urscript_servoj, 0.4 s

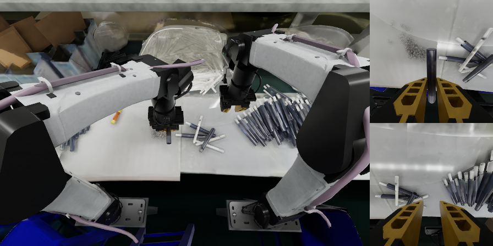R joints 14 107 85 -71 1 11, 325 -150 103, -4 -3 -100, 5 -100 3, 28. L joints -34 97 72 -65 0 -39, 249 67 96, 0 1 -100, 9 -100 -1, 13. Camera 11 2 573, 48 2 -88, 2 -100 -1
servoj([0.2435, 1.8650, 1.4844, -1.2412, 0.0220, 0.1992]) # right
rq_move(180) # right
servoj([-0.5893, 1.6921, 1.2495, -1.1364, -0.0018, -0.6722]) # left
rq_move(219) # left

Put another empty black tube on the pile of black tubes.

servoj([0.5121, 1.9763, 1.5161, -1.1255, 0.0025, 0.7871]) # right
rq_move(172) # right
servoj([-0.0734, 1.4476, 1.0334, -1.0918, -0.0275, -0.2187]) # left
rq_move(255) # left
